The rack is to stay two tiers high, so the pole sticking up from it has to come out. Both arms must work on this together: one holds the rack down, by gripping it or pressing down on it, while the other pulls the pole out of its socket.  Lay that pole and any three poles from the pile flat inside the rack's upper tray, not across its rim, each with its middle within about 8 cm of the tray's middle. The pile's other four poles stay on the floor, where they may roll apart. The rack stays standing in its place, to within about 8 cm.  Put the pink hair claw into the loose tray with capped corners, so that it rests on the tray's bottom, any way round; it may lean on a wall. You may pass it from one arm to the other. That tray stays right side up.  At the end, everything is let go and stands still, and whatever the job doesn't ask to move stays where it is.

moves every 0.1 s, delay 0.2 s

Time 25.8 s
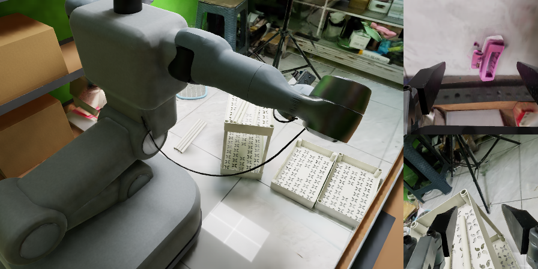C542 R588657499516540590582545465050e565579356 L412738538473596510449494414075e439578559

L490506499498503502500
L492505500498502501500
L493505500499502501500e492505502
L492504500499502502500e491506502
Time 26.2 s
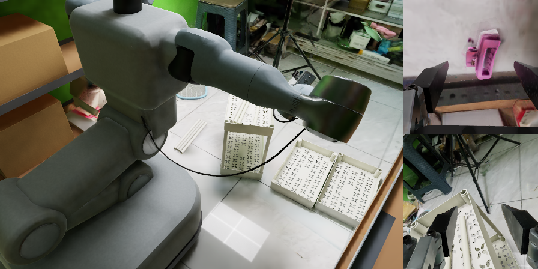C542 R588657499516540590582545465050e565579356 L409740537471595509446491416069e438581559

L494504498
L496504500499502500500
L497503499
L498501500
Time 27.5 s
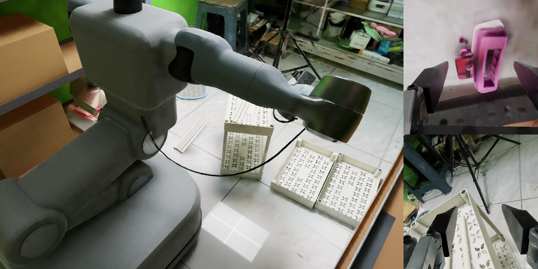C542 R588657499516540590582545465050e565579356 L401753540470595510439489422069e434595559

L499506501
L500503500500500500460
L500501499499500500460
L501500499499500500460e493500502
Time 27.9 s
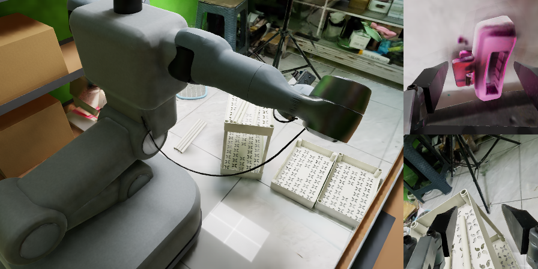C542 R588657499516540590582545465050e565579356 L398758541470595510439489421063e431599558

L501500499500500499460e492500502
L516485488500500499460
L531469476500500500460
L527478481
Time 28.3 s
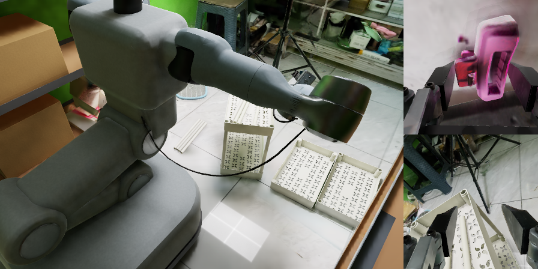C542 R588657499516540590582545465050e565579356 L399757541470595510439489421052e430598559

L511493491
L499499499
hold
hold
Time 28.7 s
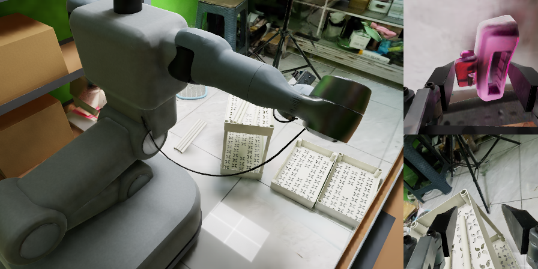C542 R588657499516540590582545465050e565579356 L406751535470595510439489421052e433593559

hold
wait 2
R499504490501499501500 L512497491498495499490
R498508479501499502500 L524494481495490498490
R500514472501500503500 L532493478494488497490
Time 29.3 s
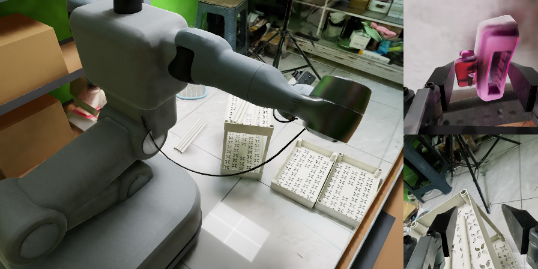C542 R588657499516539591583545466050e565579355 L406750534470595509441488420052e433593559

R498513473501499503500 L531494479495488497490e506491500
R497514473501499503500 L531494479495488498490e507493499
R497513474501499503500 L530493478494489498490
R496515474501499504500 L531494479495488497490
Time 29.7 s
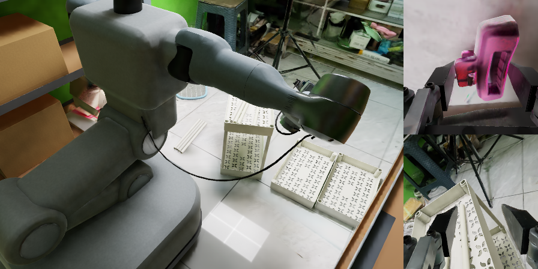C542 R587661489512537592582549469050e562576351 L418748526472596497455484412052e433590560

R497514474501499503500 L530494479495488497490
R495515474501499503500 L530493478494488498490e502497500
R494515474501499503500 L530493479494488498490e504497499
R493516474501500503500 L532494480495489497490
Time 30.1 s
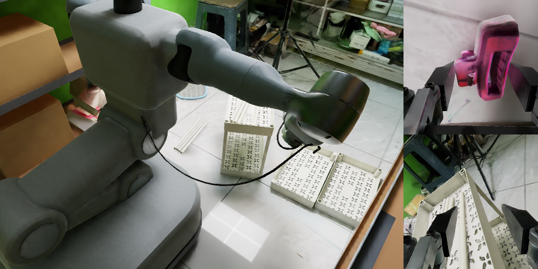C542 R584665480508535593580554473050e559574349 L430745517476596484470477407052e432588560

R493516475501500503500 L531494480495488497490
R490516476501499504500 L531494479495488497490
R491516476501499503500 L530494478495488498490
R490516477501499503500 L530494478495488498490
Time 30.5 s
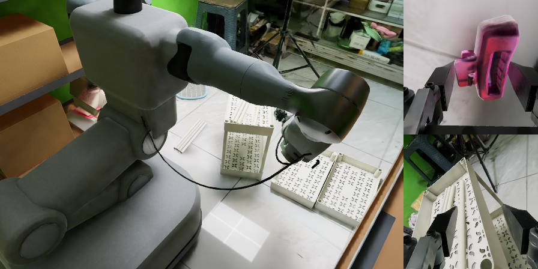C542 R581670470505533594578558476050e559573349 L442742508483595473486471405052e432588560

R489517478501499503500 L529495479495488498490
R487517479501499503500 L529495479494488497490
R486518479501498504500 L530495479494488497490
R485518480499497504500 L529495478495488498490
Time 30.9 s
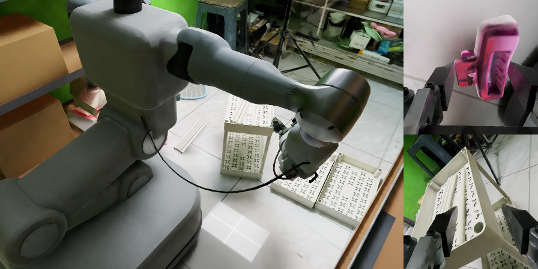C542 R577675462502530595576561479050e560573350 L454739499491593464502464407052e430590560

R486518480497497503500 L530495478495488498490
R485516481496495503500 L529494477494488498490
R484516481495494503500 L529494478495488497490
R484516482495495503500 L529495479495488497490
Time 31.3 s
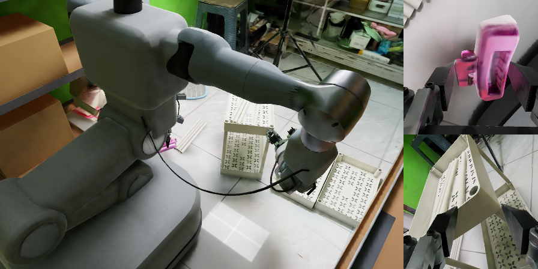C542 R571681455497531595574565481050e561574351 L465736491500590457515457411052e429593560

R483517482495495503500e504499505 L528494476494488498490
R482517483495495503506e505500506 L528494477494488498490
R482516485495494503506 L529494477494488498490e491519497
R481516486495494503505 L529494477495488498490e490522496
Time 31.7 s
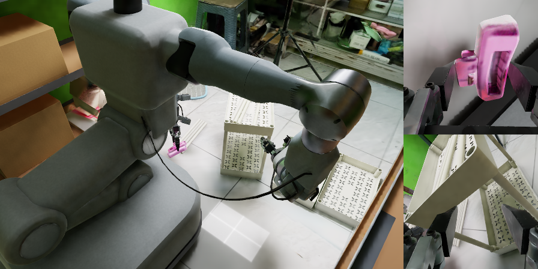C542 R564688447488537592572567483050e562573352 L479734482513586450531449420052e428598559

R482515487496495502500 L529494476494487498490
R481516487496495503500 L529493475494488497490
R480517486495495503500 L528494476494488498490
R479516486495495503500 L528494475494488498490
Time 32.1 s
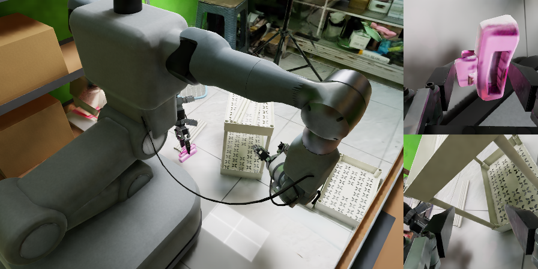C542 R556693441479542588571568484056e563574353 L491731473525582448543442431052e425605558

R479516487495495503500 L528494476495488498490e496525491
R479517488495495503505 L527494475494488498490e494527490
R479516489496495503505 L528493474493488498490
R478516488496495503500 L528494476494488498490
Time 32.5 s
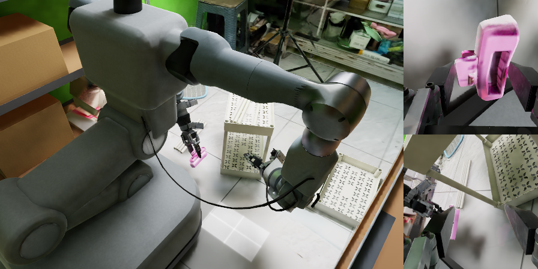C542 R548700436471547583570570485057e564576355 L503729465536577447552436444052e425614555

R478517488495495503500 L529494477495488498490
R480515490496496502500 L526495478495489498490
R483512492497497502500 L522496481495491498490e497524486
R486510493497497502500 L517498486496493499490e495521487
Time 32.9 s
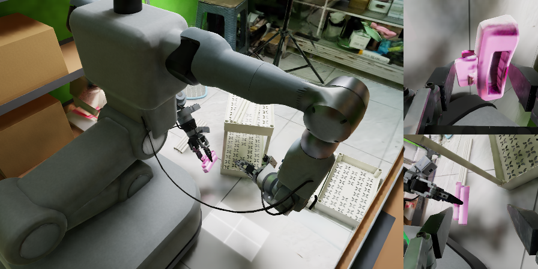C542 R539706432463550578568572486060e566579356 L514726455548571449559431459052e426623551

R492507495 L510500493498495500490
R494506496 L509499494498496499490
R493506496499498501500 L509499493498496499490
R492506496 L509499492498496500490
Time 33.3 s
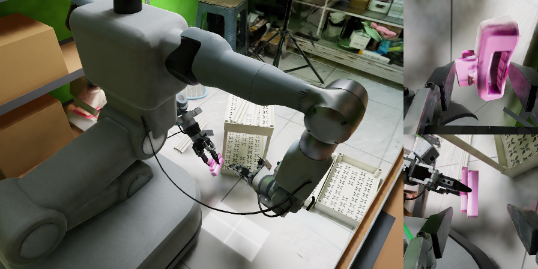C542 R535709430460552576567573486060e567581357 L520724451554568450561428467052e425629546

R494505497498499500500 L508499494499497500490
R494504497 L507500495499497499490
R494503498499499501500 L506500495499497500490
R495504497 L505500495499497500490
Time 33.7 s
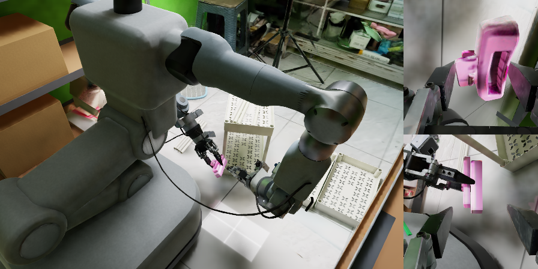C542 R533711429458553574567573486060e567582358 L523724448556567451562427471052e426632545

R494504497499498501500 L506499496498497499490
R496502497 L503500497
R498501499 L502501499
hold
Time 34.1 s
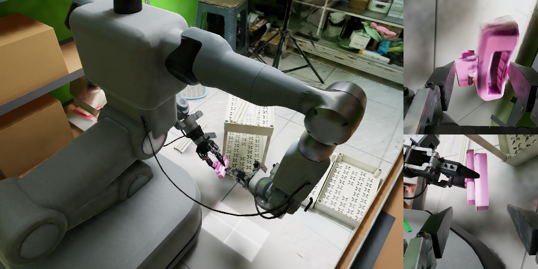C542 R531712428456553573567573486060e568582358 L525723447559565452562426475052e426634543

hold
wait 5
R495507509500501501500
R489514518499501502500
R487515521
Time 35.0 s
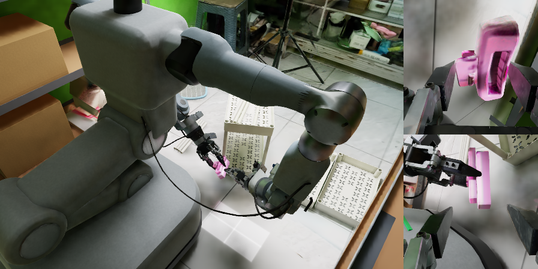C542 R530712428456553572567573486060e568583359 L526723446559565452562426476052e426634543

R489512518
R492510514
R496505508
R497504506500501500494
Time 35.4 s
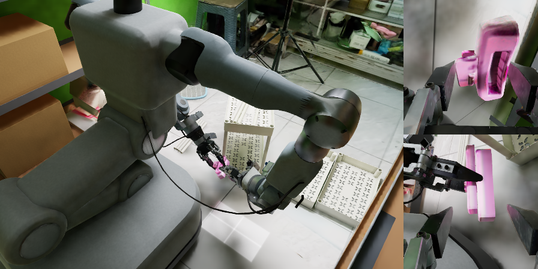C542 R526718435456553572565574485060e570589363 L526723446559565452562426476052e426634543

R497505507500501500494
R496505508500500501495
R498504507
R499504506
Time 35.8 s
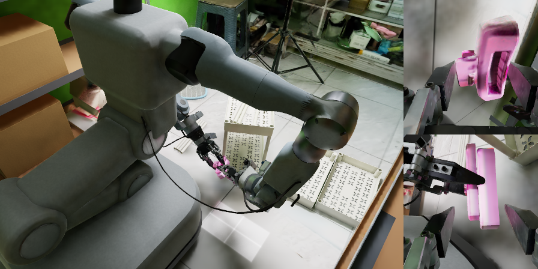C542 R524720439455553572565575485055e571593365 L526723446559565452562426476052e426634543

R498504507
R498504507
R499502505
R501501503501501499460
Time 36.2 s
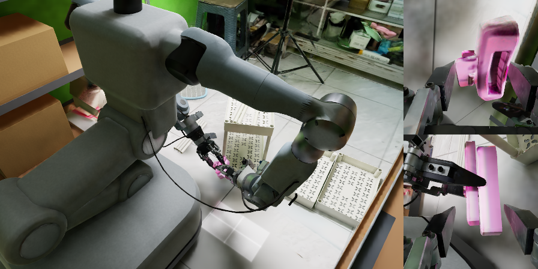C542 R522722440455553572564575485054e572595366 L526723446559565452562426476052e426634543

R502500502501501499460
R501500501500501500460
R500499501500500500465
R500499501500500500465
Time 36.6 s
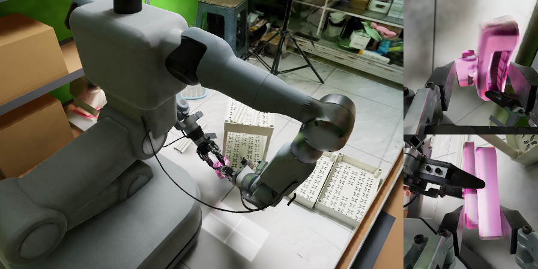C542 R522723441456553572565574485036e572596367 L526723446559565452562426476052e426634543

R500499501500500500465
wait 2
L500500500500500500522
L500500500500500500522
L491490507501500500518
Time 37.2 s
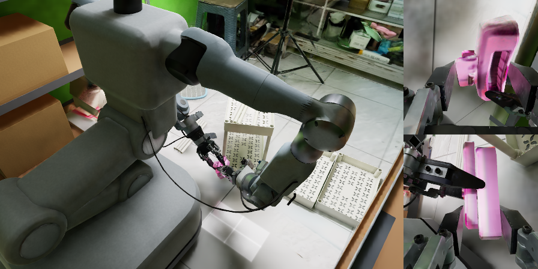C542 R522722441456553572565574485036e572596367 L526723446559565452562426476053e426634543

L483481514500500500505
R514508496499501497490 L484482512
R527515492498501494490 L488487505
R534518492497502492490 L491488502
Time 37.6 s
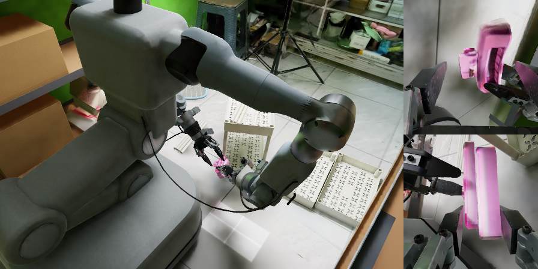C542 R523723441456553572565574485036e572596367 L522719450559565453562426476072e422631546

R534518493497502491490 L492488503
R534516494497502491490 L493488504
R536516495497502491490 L493487503
R537514497497501491490 L495492501e492499501
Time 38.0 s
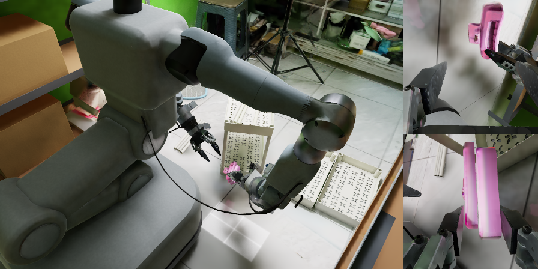C542 R533728439462560571571567481036e572596367 L520715452559565452562426476072e419628548

R537513498497501491490 L498497499e495502499
R537511501498502491490
R536510501497502491490
R536508504497502491490
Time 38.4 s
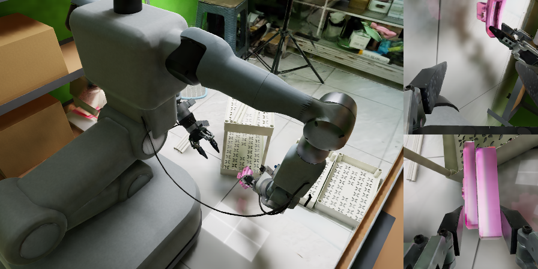C542 R549735437473568569580556476036e572595367 L518712453559565452562426476072e416626549

R537507505497502492490
R538506506497501492490
R538504508497501491490e498502497
R537502510498502491490e498502497
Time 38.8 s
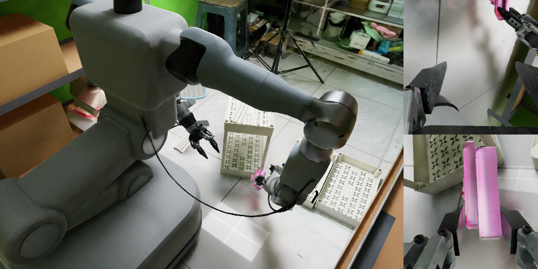C542 R564738438483573566585545472036e572595368 L518712453559565452562426476072e416626549

R537501509498502492490
R536501509497502492490
R536498514498502491490
R534497515498501492490
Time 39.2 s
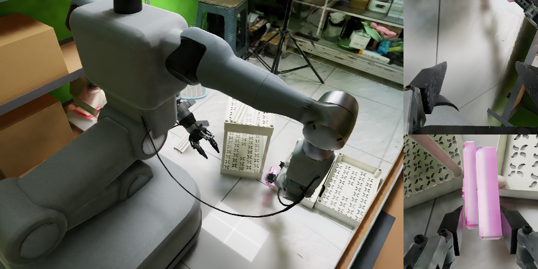C542 R578739442494577563589533469036e572595368 L518712453559565452562426476072e416626549

R534497515497501493490
R536496516497502492490
R536496516498502492490
R534497515498501492490
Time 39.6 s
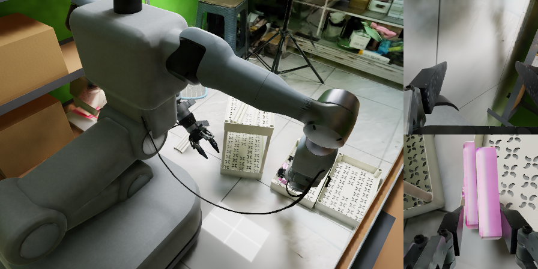C542 R592738447504580560592521466036e573596369 L518712453559565452562426476072e416626549

R535497515498501492490
R535501515498502491490
R535505514497502490490e501515509
R525515510497501494490e500520511
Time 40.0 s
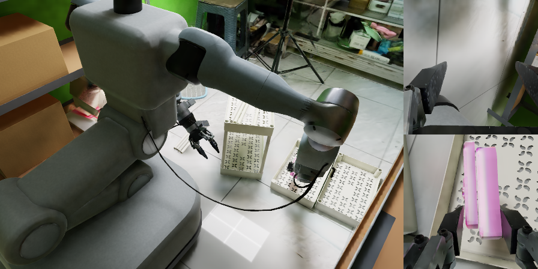C542 R604737453513581557593511464036e574597372 L518712453559565452562426476072e416626549

R517520506
R511521501499501499490
R508512499
R504510499
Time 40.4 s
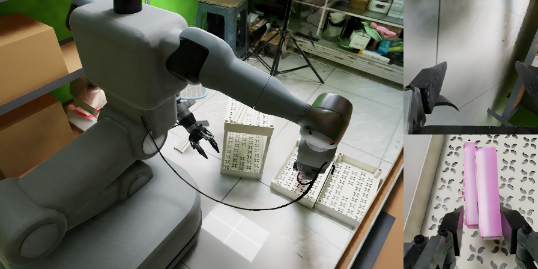C542 R615743458521581555593501462036e575604377 L518712453559565452562426476072e416626549

R502512499
R500513499
R500511498
R500509498
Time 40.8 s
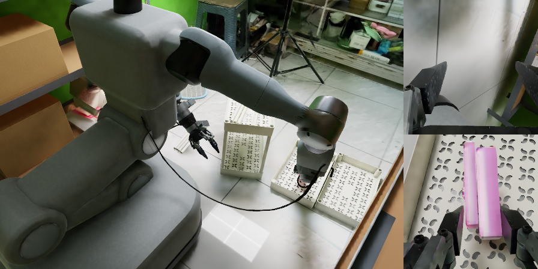C542 R617747458522581555592501462036e575608380 L518712453559565452562426476072e416626549

R500509498
R499509499
R500509498
R499506498500500500525
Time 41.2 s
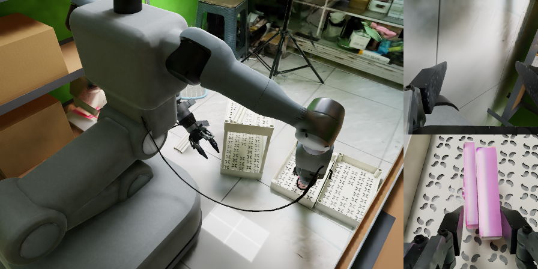C542 R617750458522581555592501462036e574610381 L518712453559565452562426476072e416626549

R499503497500500500525
R499502498500500500522
R499502498499500500507
R499502498
